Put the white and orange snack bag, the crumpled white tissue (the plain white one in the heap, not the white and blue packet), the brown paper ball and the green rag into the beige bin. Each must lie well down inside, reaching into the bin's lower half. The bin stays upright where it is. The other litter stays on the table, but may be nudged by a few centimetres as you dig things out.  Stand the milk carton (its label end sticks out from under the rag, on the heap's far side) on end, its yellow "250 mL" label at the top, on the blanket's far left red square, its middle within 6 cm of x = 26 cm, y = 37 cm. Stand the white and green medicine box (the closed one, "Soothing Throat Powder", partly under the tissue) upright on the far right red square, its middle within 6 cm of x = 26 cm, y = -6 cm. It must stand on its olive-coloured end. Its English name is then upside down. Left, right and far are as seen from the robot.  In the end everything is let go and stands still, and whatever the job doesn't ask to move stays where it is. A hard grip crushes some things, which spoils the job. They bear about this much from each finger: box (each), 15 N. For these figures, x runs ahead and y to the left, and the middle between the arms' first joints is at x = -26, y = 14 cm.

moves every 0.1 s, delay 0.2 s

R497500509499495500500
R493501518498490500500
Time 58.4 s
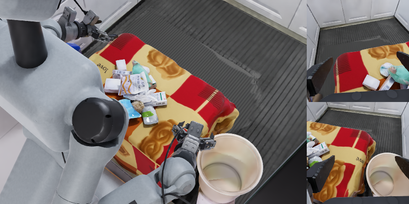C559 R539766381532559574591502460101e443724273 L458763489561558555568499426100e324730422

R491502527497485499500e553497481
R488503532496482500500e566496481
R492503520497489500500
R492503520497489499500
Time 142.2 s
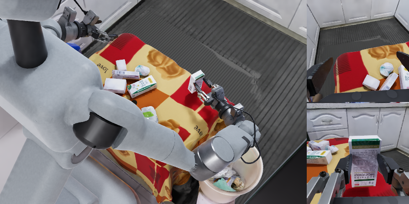C559 R545796450450511586586501551045e537732337 L458763489561558555568499426100e324730422

R504510499
R503508500
R504507500
R504507501
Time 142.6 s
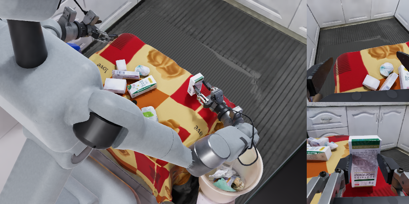C559 R545800450450511586586501550045e535734341 L458763489561558555568499426100e324730422

R504506501e493507508
R504504500e494506504
R505501500
R502503498
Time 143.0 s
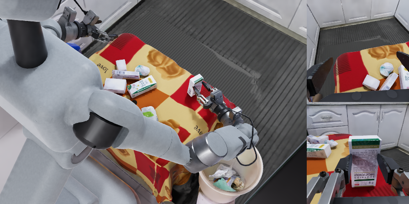C559 R546802450450511586586500550045e533735343 L458763489561558555568499426100e324730422

R501503499
R501503499
R502502499
hold
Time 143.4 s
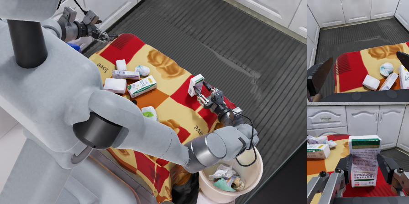C559 R546802450450511586587501550045e533736343 L458763489561558555568499426100e324730422

hold
hold
hold
R500500500501500500528
R500500500501500500528
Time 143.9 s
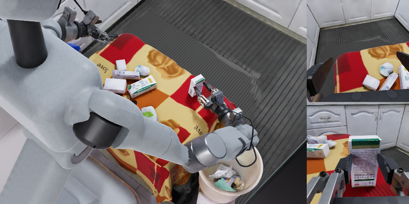C559 R546802450451511586587501549045e533736343 L458763489561558555568499426100e324730422

R501499501500501500520
R501499501500500500505
R498499499
hold
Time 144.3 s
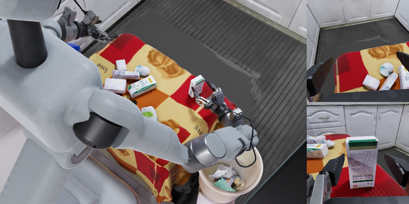C559 R547802449451511586587501550072e532736343 L458763489561558555568499426100e324730422

hold
R505499495
R507499489
R512497480
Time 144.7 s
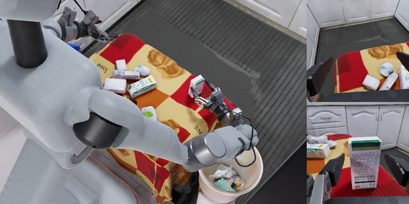C559 R546802450450510586587501550072e533736343 L458763489561558555568499426100e324730422

R513496477
R511497480
R506495486
R504494489
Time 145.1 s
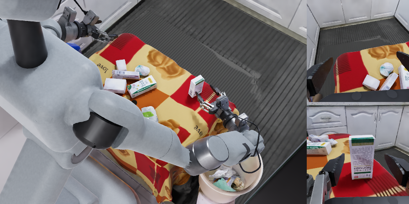C559 R552801442451511586587500549072e534735340 L458763489561558555568499426100e324730422

R504494489
R501494492
R499495494
R500496495
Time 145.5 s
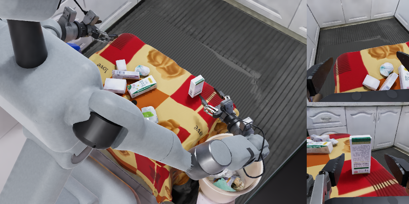C559 R554799438451511587587500549072e535733336 L458763489561558555568499426100e324730422

R500496496
R500496496e498502492
R500496495e498502491
R500496497
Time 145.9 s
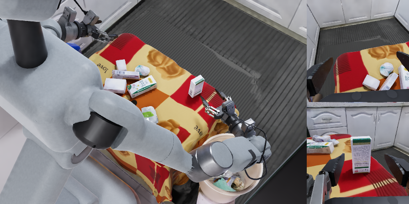C559 R555798435451512586587501549072e535733335 L458763489561558555568499426100e324730422

R498497499
R497498500
R497499500
R497500500
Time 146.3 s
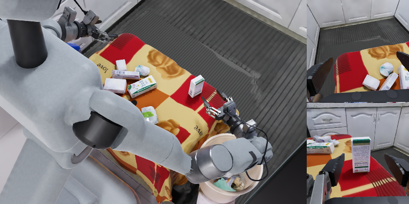C559 R556797435451511587587501549072e535733334 L458763489561558555568499426100e324730422

R497500500
R498500500
R498500500
hold
hold
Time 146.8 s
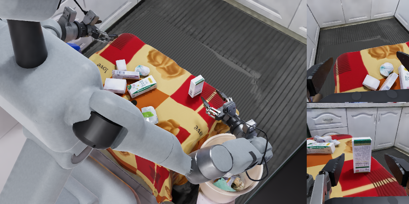C559 R555797434451511586587501550072e535733333 L458763489561558555568499426100e325731423

L509506492497501504500
L519513484495502507500
L528512479494502507500e528508549
L528515478494503508500e530498565
L528514479495504509500
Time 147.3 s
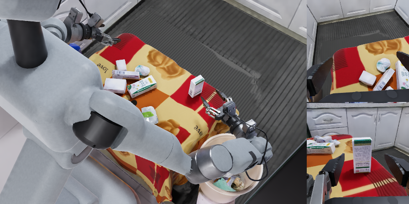C559 R555797434451511586587501550072e535733333 L463768484556566550567499426100e331734430

L519508487497503506500
L521507486497503505500e530500534
L522514482495502508500e539501538
L527515480494503509500
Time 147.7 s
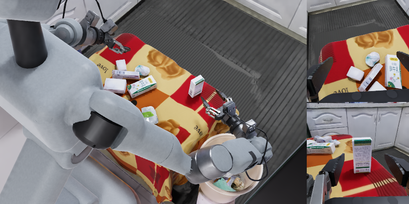C559 R555797434451511586587501550072e535733333 L471773477550575543565501424100e344735448

L520508488497502505500
L519509488496502506500e534501520
L521515482494502509500e544499524
L527513483495503509500
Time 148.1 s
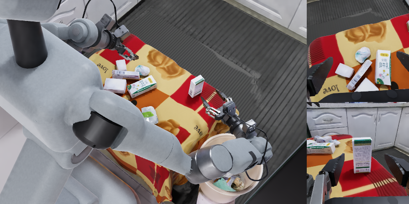C559 R555797434451511586587501550072e535733333 L479779469542583535562501422100e360737458

L523514485492503511495
L519514488490503513495e551473537
L513506500496502509500e534468536
L510504504497502510493
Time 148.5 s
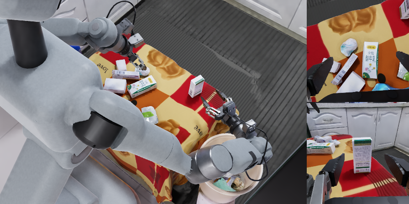C559 R555797434451511586587501550072e535733333 L487785460530593521559500419097e377735466

L509509495492503512494
L510504502496502508495
L507505504496502508492e526473517
L505506498494502510493e528472516
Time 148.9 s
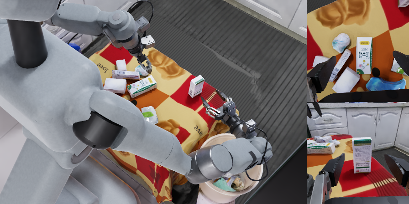C559 R555797434451511586587501550072e535733333 L491787461518597514556502417091e391723477

L507504504496501509495
L505503503497501506500
L503504501496501506493e518478509
L504505500495502508493e524465513
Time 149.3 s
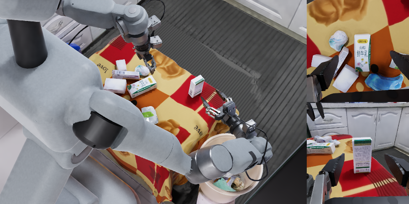C559 R555797434451511586587501550072e535733333 L493789459507600505553501415084e401714482

L505504504496502509495
L504504505497501507500
L502502507500501504500e517466507
L500500505e507482504
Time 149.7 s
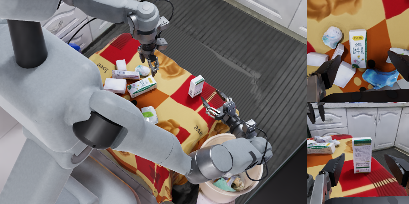C559 R555797434451511586587501550072e535733333 L494791457497600497551499414078e408703485

L499500502
hold
hold
hold
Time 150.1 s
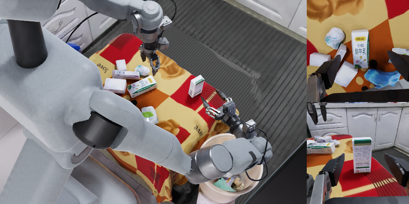C559 R555797434451511586587501550072e535733333 L494791458495600498551501414078e413696486

L500512500499500501500
L501525501498501503500
L499534504498502504495e528469498
L498536509500502504495e531472494
L496535510501502505500
L495534507501501503500
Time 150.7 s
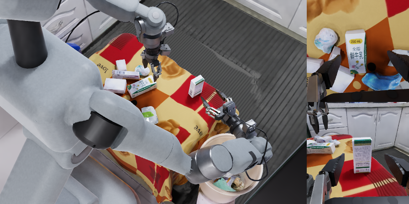C559 R555797434451511586587501550072e535733333 L495803457492599493549498413075e420690485

L495535505
L494528501
L496520497
L499515499
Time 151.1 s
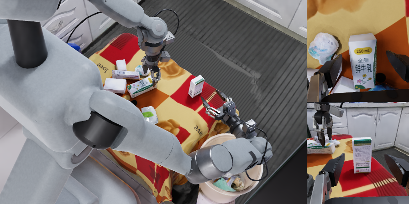C559 R555797434451511586587501550072e535733333 L493815458489599494548500412074e426690483

L499510500500500500495
L498505499500500501495
L500501500500500500493
L500500500500500500493
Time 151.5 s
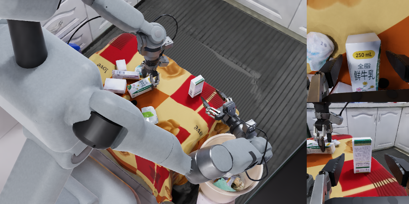C559 R555797434451511586587501550072e535733333 L493819458489599494548500412070e427693482

L500500500500500500493
L499500500500500500493
L499500500500500500493
L500500500500500500493
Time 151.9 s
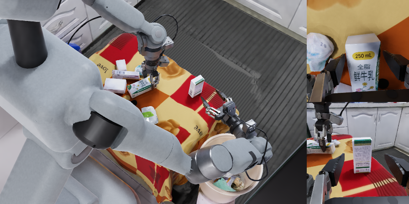C559 R555797434451511586587501550072e535733333 L493819458489599494548500412062e427693482

L500500500500500500493
L500500500500500500493
L500500500500500500493
L500500500500500500493
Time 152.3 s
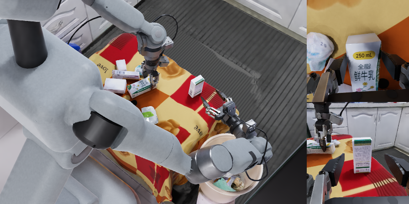C559 R555797434451511586587501550072e535733333 L493819458489599494548500412053e427693482

L500500500500500500495
L500500500500500500495
L500492500500500500506
L500484500
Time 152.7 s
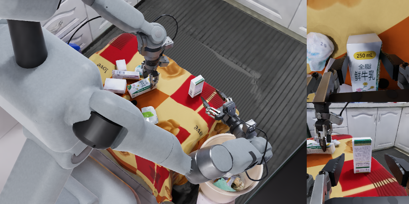C559 R555797434451511586587501550072e535733333 L493819458489599494548500412052e426692482

L502472500
L502464500
L502461500
L502461500
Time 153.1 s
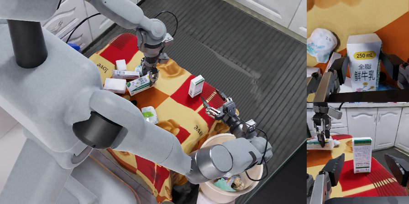C559 R555797434451511586587501550072e535733333 L493810458489599494549500413052e425688483

L502476500e495489504
L502491500e497499501
hold
hold
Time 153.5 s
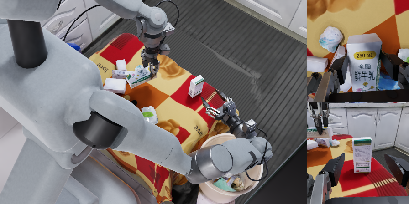C559 R555797434451511586587501550072e535733333 L493800459489599494549500413052e423682485

hold
hold
L501497507503497498500
L502495514505494495500
L503492522508492492500
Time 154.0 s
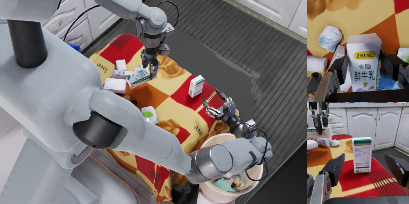C559 R555797434451511586587501550072e535733333 L493800459490599495550501413052e421682486

L504490526510490490500
L504489526511489489500
L503490526510489489500e475507507
L503490525510489489500e476511506
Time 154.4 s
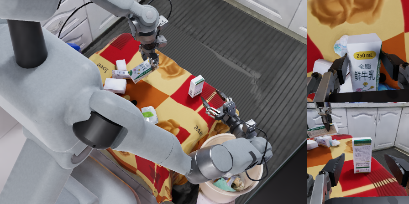C559 R555797434451511586587501550072e535733333 L495797470504600509563505422052e414681488

L503491524510488489500
L502492523510489490500
L500492524510490490500
L497494524511491490500
